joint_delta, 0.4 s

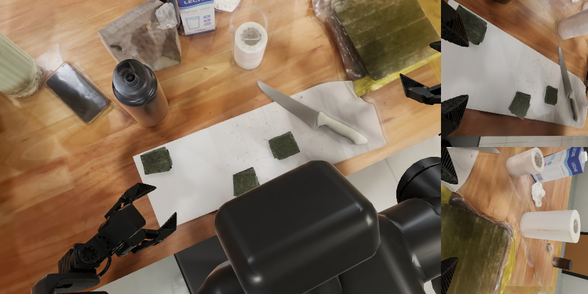R joints 34 -9 -59 -139 -4 44 72, 271 -454 155, 76 28 -59, 35 -94 1, 95. L joints 55 42 21 -153 0 30 -56, 206 159 83, 22 -66 -72, -96 -27 -4, 69. Camera 136 55 1020, 14 -6 -99, -40 -91 0

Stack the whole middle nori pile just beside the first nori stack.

L125614041519407644488499
